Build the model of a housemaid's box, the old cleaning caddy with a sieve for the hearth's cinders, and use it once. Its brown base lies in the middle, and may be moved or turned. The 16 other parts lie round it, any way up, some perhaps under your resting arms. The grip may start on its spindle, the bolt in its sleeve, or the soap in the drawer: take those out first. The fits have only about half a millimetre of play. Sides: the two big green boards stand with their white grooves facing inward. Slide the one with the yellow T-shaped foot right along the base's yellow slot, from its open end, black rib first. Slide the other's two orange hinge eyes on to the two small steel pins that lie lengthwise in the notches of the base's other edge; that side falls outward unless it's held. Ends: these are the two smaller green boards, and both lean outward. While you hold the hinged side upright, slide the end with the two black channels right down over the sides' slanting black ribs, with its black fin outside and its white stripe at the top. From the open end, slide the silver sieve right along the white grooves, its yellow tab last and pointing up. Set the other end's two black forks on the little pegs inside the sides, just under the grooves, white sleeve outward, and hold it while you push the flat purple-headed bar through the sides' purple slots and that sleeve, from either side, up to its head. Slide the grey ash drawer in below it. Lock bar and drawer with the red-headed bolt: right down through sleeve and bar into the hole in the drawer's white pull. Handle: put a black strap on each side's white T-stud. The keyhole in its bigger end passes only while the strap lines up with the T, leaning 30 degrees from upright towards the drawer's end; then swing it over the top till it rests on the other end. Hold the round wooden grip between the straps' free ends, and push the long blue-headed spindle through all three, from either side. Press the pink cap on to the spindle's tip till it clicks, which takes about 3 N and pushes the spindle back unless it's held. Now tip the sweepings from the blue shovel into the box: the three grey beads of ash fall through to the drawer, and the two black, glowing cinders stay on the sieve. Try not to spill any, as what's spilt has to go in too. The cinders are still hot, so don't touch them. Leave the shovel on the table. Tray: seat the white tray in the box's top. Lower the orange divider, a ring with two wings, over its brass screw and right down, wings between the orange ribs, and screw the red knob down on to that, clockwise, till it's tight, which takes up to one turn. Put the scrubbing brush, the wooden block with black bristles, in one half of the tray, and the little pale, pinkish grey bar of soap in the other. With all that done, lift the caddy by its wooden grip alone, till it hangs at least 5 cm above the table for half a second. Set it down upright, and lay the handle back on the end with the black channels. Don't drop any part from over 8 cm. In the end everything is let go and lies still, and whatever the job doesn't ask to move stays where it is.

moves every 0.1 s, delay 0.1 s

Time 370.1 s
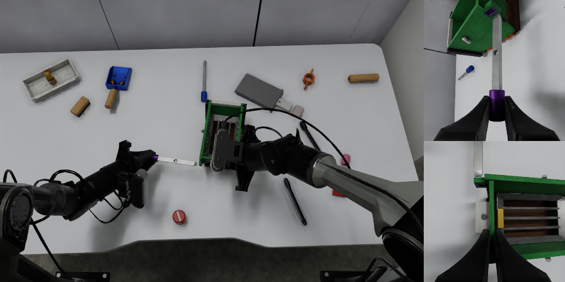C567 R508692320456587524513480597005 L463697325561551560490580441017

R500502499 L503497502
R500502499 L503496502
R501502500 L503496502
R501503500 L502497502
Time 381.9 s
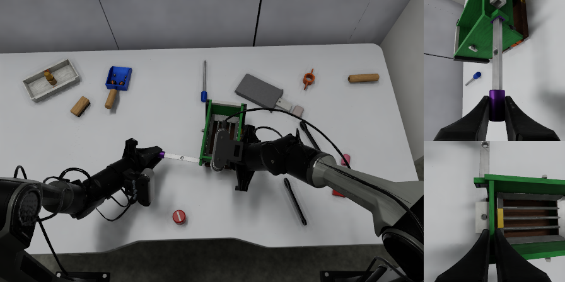C567 R508692320456587524514480597005 L468696327563547562490584446017

R500502499 L505500501
R501502499 L507500500
R501502499 L508500500500501500490
R501502499 L508500500
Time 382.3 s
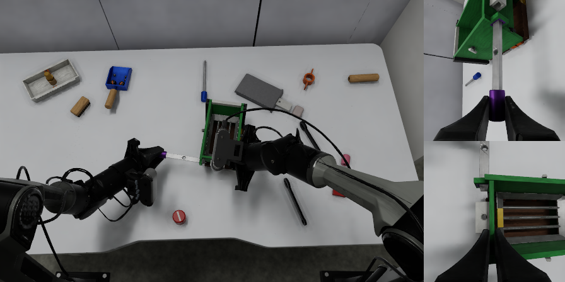C567 R509692320456587524515481597005 L469696327563547562490584446017

R501502499 L506500501
R501502499 L504500501
R501502499 L503499501
R501502499 L503500501
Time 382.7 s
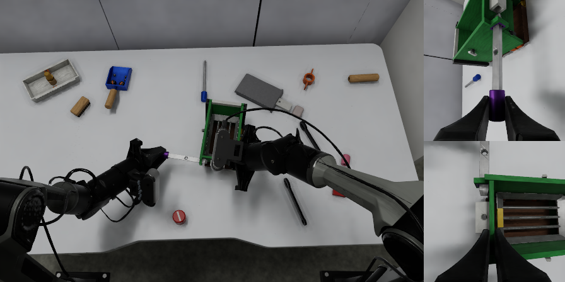C567 R509692320456587524515481597005 L470696327563547562490584446017

R501502499 L503500501
R501502499 L502500501
R501502499 L502500501
R501502499 L502500501
R501502499 L502500501
R501502499 L502500501
R501502499 L502500501
R501502499 L502500501
R500502499 L502500501
R501503500 L502499501
R501504500500500500496
R501504500
R501504500
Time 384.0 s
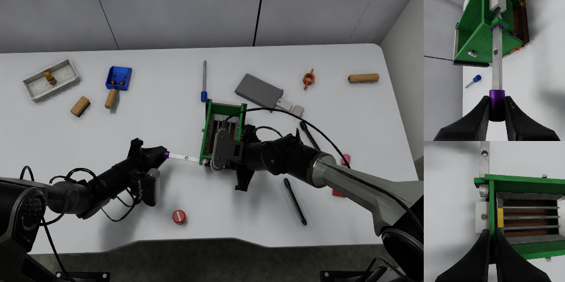C567 R509692320456586524515481597005 L470696327563547562489584446017

R501504499
R501504499
R500504499
R500504499
R501503499
R501504500
R501504500
R501503499
R500503499
R500504499
R501504499
R501503500
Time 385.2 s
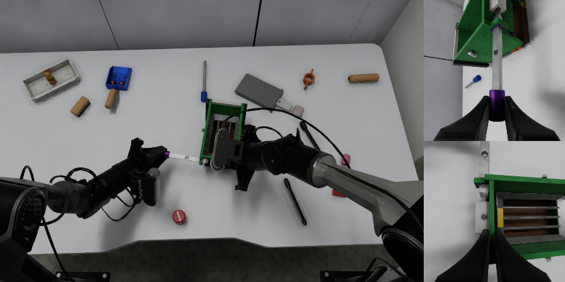C567 R509692320456586524515481597005 L470696327563547562490584446017

R501504499
R500504499
R500503499
R501503499 L502500498499499501490
R501504500 L503500497499497501490
R501504500 L504501495498497500490
R501503499 L503501495499496500490
R500504499 L503502495499497500490
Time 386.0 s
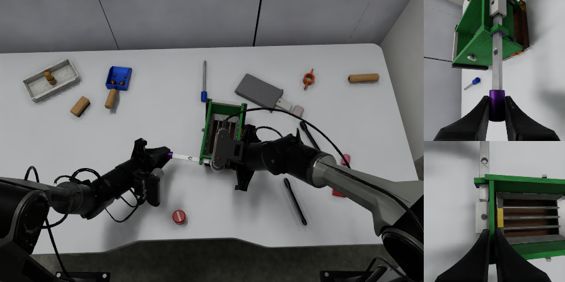C567 R508692320456586524515481597005 L473696327563548562490583445017

R500504499 L503502496499497499490
R501503499 L503502497500499499490
R501503499 L503502498
R501504499 L504500499500501500490
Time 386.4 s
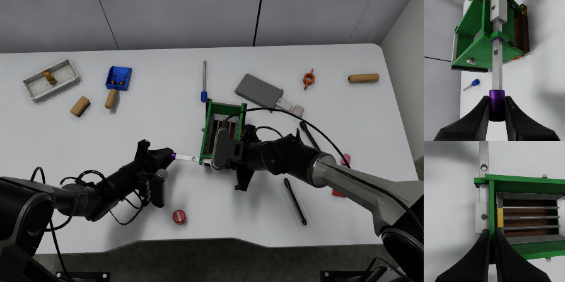C567 R508692320456586524515481597005 L474696326562548562492583445017

R501504499 L505499499500501502490
R501504499 L504500498
R501504499 L504500497500499501490
R501503499 L500500497
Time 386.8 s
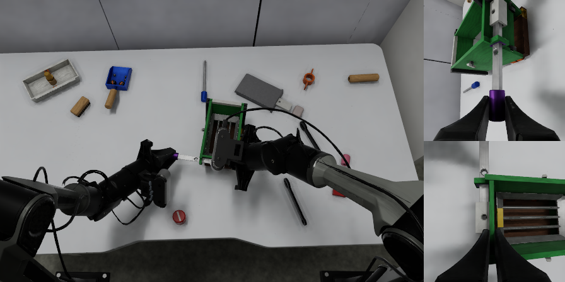C567 R508692320456586524515481597005 L476696326562548562491583445017

R501503499 L498500498
R501504499 L497500498
R501504499 L497500498
R501504499 L497500498
R501504499 L497500498
R501503499 L497500498
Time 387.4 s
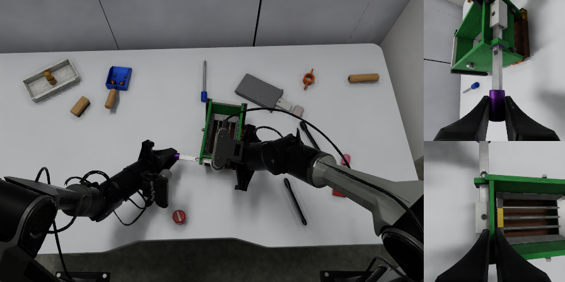C567 R508692320456586524515481597005 L477696326562548562492583444017

R501503499 L497500498
R501504499 L498501499
R501504499 L498501499
R501504499
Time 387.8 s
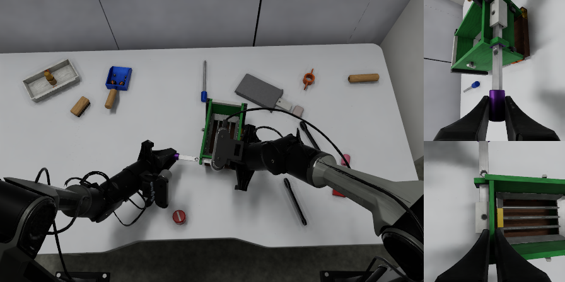C567 R508692320456586524515481597005 L476696326561548563492583445017

R501504499
R501504499
R501503499
R501503499
R501504499
R501504499 L502499499500501501490
R500503498 L505498500500502502490
R500503498 L506499500
R501504499 L508500500500501500490
R501504499 L510501500
